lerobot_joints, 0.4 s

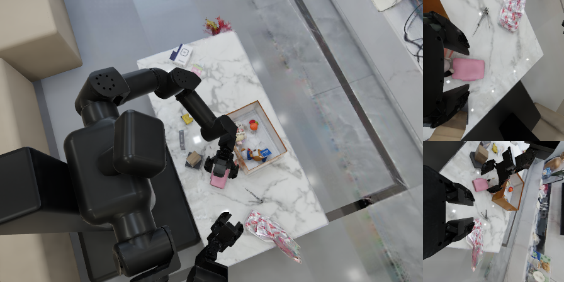R joints 22 -84 39 -130 -57 -2 -27, 283 -238 183, 63 33 -71, 46 -89 -1, 36. L joints -55 20 -100 -73 4 9 -50, 306 -27 40, -27 -35 -90, -80 60 0, 82. Camera 179 -232 1457, 11 26 -96, 93 -36 0
{"right_j1.pos": 21.8, "right_j2.pos": -84.5, "right_j3.pos": 39.1, "right_j4.pos": -130.2, "right_j5.pos": -56.8, "right_j6.pos": -1.6, "right_j7.pos": -26.6, "right_grip.pos": 44, "left_j1.pos": -55.1, "left_j2.pos": 20.1, "left_j3.pos": -100.4, "left_j4.pos": -72.7, "left_j5.pos": 3.7, "left_j6.pos": 8.8, "left_j7.pos": -50.1, "left_grip.pos": 100}

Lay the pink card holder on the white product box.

{"right_j1.pos": 23.9, "right_j2.pos": -88.8, "right_j3.pos": 39.3, "right_j4.pos": -128.2, "right_j5.pos": -59.2, "right_j6.pos": -8.0, "right_j7.pos": -26.7, "right_grip.pos": 45, "left_j1.pos": -55.0, "left_j2.pos": 20.3, "left_j3.pos": -100.1, "left_j4.pos": -72.7, "left_j5.pos": 3.7, "left_j6.pos": 8.9, "left_j7.pos": -50.1, "left_grip.pos": 100}
